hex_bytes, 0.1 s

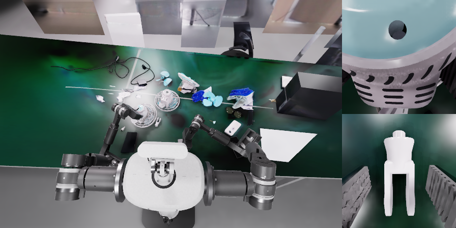R 90 1304 519, -18 98 0, -2 0 100, 52. L -258 1226 743, 32 87 37, 75 0 -66, 78. Camera 1336, 0 86 52, 100 0 0

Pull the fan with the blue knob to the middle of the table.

8058087E58008008005948117F37EC800800800899
